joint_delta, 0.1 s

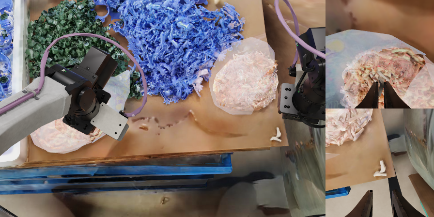R joints 5 90 63 -62 0 16, 269 -284 104, 2 0 -100, -18 -98 0, 20. L joints -30 98 59 -45 -7 88, 284 172 57, 16 4 -99, -88 46 -13, 5. Camera -3 1 854, 36 0 -93, 1 -100 0

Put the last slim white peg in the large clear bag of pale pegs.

R499516490506498499499 L542462462569493568495
